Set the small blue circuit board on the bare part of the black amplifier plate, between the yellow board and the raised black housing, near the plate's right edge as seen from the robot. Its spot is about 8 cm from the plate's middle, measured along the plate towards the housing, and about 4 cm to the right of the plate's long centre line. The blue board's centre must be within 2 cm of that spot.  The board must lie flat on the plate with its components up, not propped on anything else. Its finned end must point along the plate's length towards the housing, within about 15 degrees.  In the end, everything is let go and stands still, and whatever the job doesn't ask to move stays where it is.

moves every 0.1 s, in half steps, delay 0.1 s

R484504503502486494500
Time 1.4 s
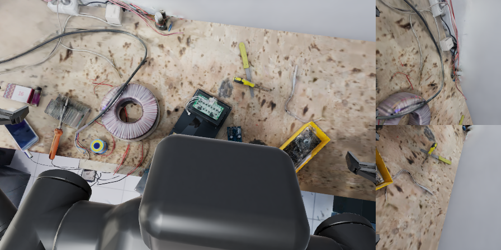C580 R617672269480560577596498527107e574652164 L379673305551558564579499438107e405656205

R468508506501472486500
R438522509502448474494
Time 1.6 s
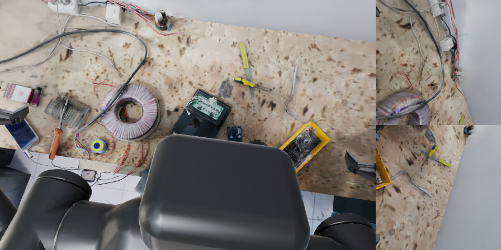C580 R615672270477560577594494534107e575652163 L379673305551558564579499438107e405656205

R413530512503426464494e562450471
R403542511501418462491e581450486
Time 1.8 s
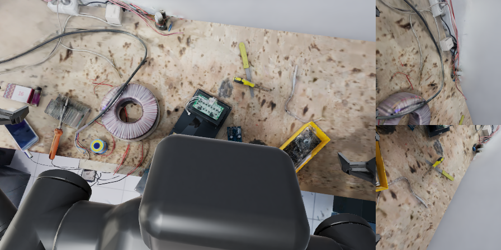C580 R608673272468562572583482553104e578649162 L379673305551558564579499438107e405656205

R404546507501416458494
R404548509501416460493
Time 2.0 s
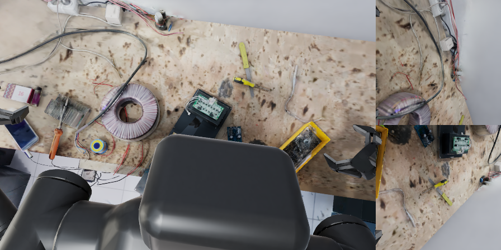C580 R598677273458567561560470574099e587644161 L379673305551558564579499438107e405656205

R405546513501416460495
R407546515503414460493
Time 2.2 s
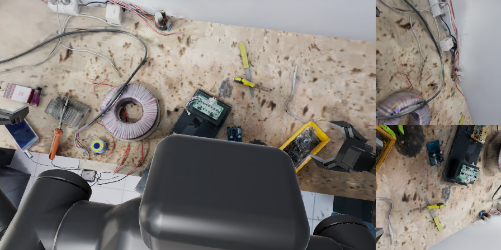C580 R589682274452574548529462588096e596641165 L379673305551558564579499438107e405656205

R407544517505414460495
R411546517505414458492
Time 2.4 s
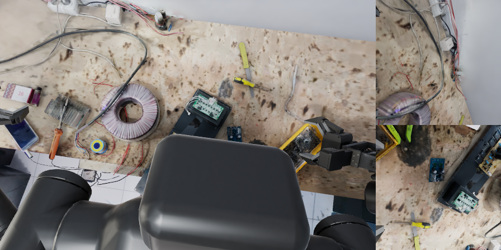C580 R579687275451581533495459591092e606639173 L379673305551558564579499438107e405656205

R411546517505414458494
R413548518505414460492
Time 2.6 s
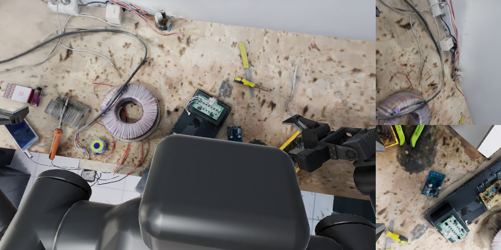C580 R570692277456588520462461584088e615638185 L379673305551558564579499438107e405656205

R415548520507412459495
R418548526509412457492
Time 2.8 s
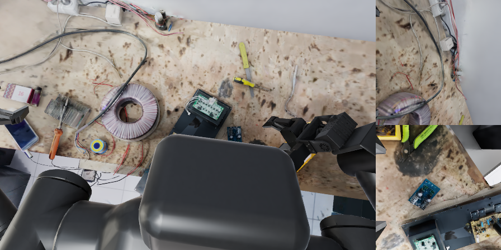C580 R562698277466594508432469567083e619639199 L379673305551558564579499438107e405656205

R412548529509414459494
R418542530508424467493
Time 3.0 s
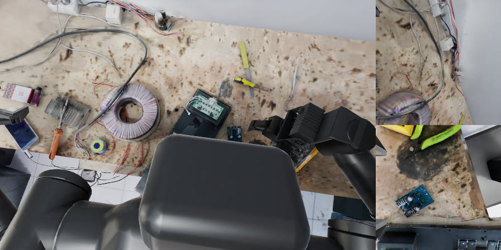C580 R555704278480598501410481540079e615646213 L379673305551558564579499438107e405656205

R428540527506434471500
R453530519504454478500e464506587
